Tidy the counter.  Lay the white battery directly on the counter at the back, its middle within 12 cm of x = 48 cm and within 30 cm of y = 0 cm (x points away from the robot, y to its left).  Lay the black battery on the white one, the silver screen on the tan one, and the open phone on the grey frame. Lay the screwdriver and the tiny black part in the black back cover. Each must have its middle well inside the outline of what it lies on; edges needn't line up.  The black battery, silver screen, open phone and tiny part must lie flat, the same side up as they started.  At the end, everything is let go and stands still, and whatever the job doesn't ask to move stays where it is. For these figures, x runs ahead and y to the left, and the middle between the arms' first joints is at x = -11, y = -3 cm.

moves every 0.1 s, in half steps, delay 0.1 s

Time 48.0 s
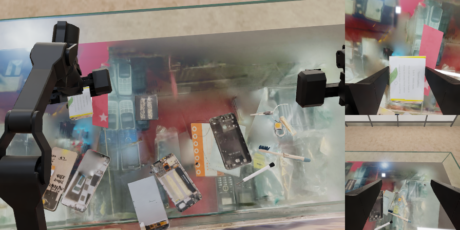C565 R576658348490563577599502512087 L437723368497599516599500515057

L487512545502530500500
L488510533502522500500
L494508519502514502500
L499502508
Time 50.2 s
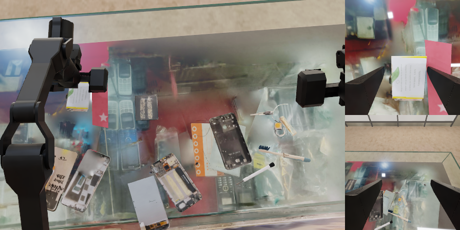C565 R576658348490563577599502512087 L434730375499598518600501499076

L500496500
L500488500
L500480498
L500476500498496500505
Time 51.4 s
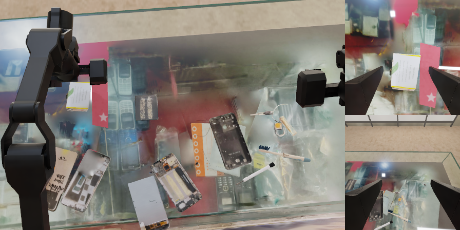C565 R576658348490563577599502512087 L435723375499599517600500507081

L520498498
L580498489496500500500
L648496474494500499500
L690494454492500499500
L690494438492498499500
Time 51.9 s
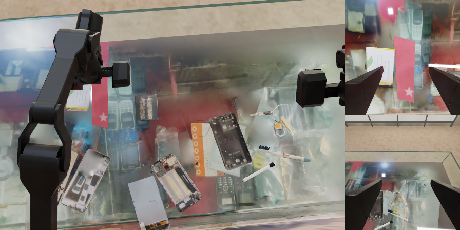C565 R576658348490563577599502512087 L459723371499599513600501506081

L660494435494498499500
L600496453
L539498478
L504500496
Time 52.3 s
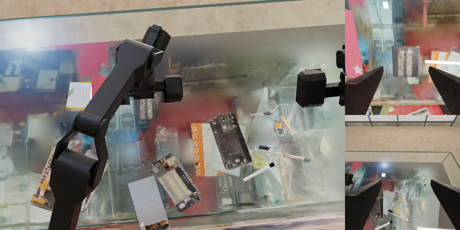C565 R576658348490563577599502512087 L482722361498599510600501507081

L496500502
L500498500
hold
hold
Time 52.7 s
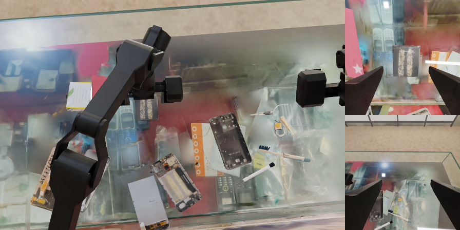C565 R576658348490563577599502512087 L481722361498599511600501508081

hold
hold
L500512502
L502522504504500502500
L502526504
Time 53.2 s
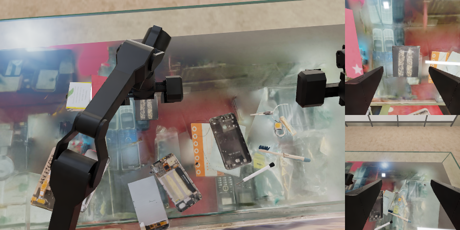C565 R576658348490563577599502512087 L481724362497599511600502508081

L502528504504500500500
L500526502
L500522502
L500514500
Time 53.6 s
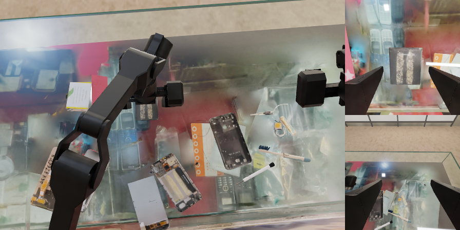C565 R576658348490563577599502512087 L482729362497599513600502507081

L500510500
L500510500
L500508500
L500506500
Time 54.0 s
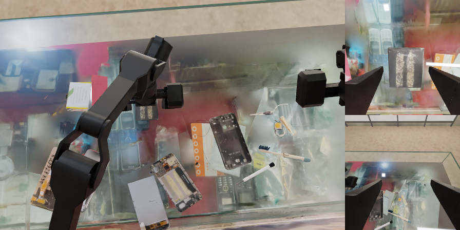C565 R576658348490563577599502512087 L482730362497599513600502507081

L500506500500500500472
L500506500500500500472
L498504500500500500486
L498504498
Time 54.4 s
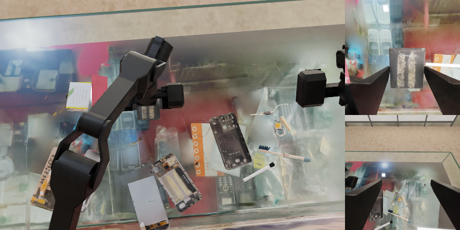C565 R576658348490563577599502512087 L482730362498599514600501507057

L498504500
L498504500
L498498500500500500506
L498492500
L498484498
L500476500
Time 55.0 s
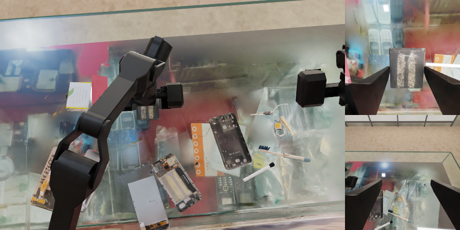C565 R576658348490563577599502512087 L481730362497599513600502507058

L502472500
L502468502500502500500
L502470502
L504470502502504498500
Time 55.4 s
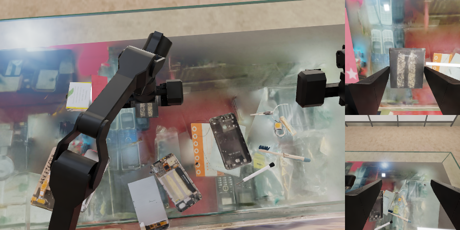C565 R576658348490563577599502512087 L481725362497599513600502507058

L502482500
L502490502
L502494502
L504494502
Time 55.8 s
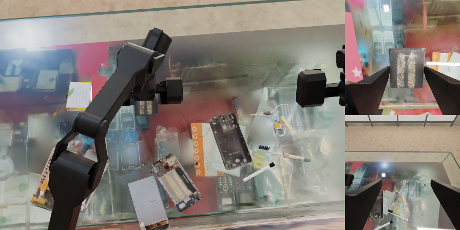C565 R576658348490563577599502512087 L481723362497599514600502505058

L502496500
L502494500
L502496500
L502496502
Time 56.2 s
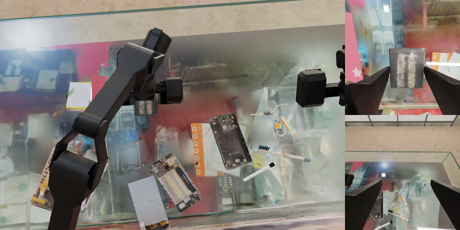C565 R576658348490563577599502512087 L481723362497599514600502505058

hold
hold
hold
hold
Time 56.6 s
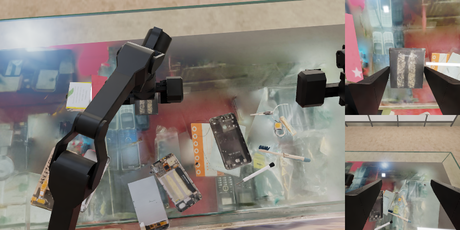C565 R576658348490563577599502512087 L481723362497599514600502505058

L481502506
L429502526
L361504541
L314504544
L303506533
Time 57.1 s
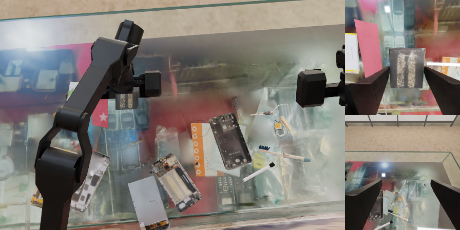C565 R576658348490563577599502512087 L458723369498599513600501506058

L329504518
L389502506
L456502499
L496500500
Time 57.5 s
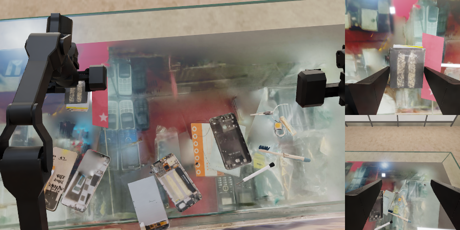C565 R576658348490563577599502512087 L434724371499599514600500506058

hold
hold
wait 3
L498510502
L498518502
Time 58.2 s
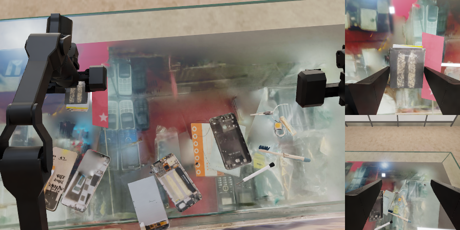C565 R576658348490563577599502512087 L434724371499599514600500505058

L500524500
L500524500
L500516498
L500510498
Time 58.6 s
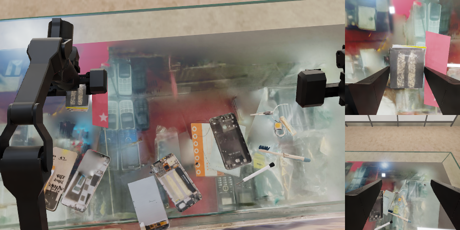C565 R576658348490563577599502512087 L434729371499599514600500505058

L500506500
L500506500
hold
L500504500498502500516
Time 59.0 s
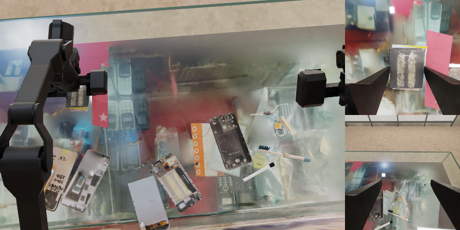C565 R576658348490563577599502512087 L434729371499599514600500505058

L500502500498502500516
L500502498500500500510
hold
L500498500
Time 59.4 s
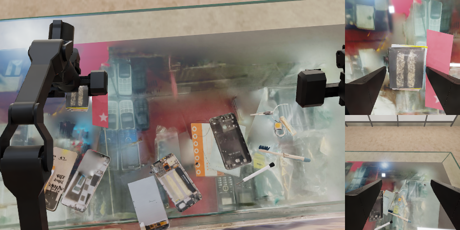C565 R576658348490563577599502512087 L434730371499599513600500505072

L500492500
L500484500
L500478500
L500474500500500500512
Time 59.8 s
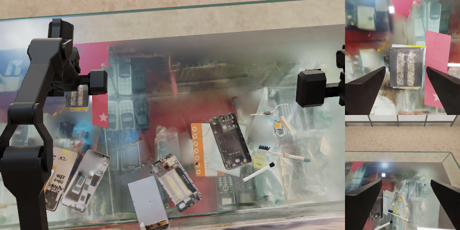C565 R576658348490563577599502512087 L434727371499599513600500505072

L500474500500500500512
L500476500500500500505
L500476500
L500486500
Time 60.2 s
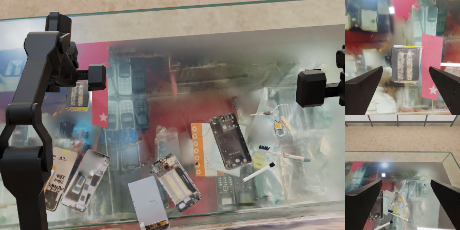C565 R576658348490563577599502512087 L434722371499599513600500505083

L500496498
hold
hold
hold
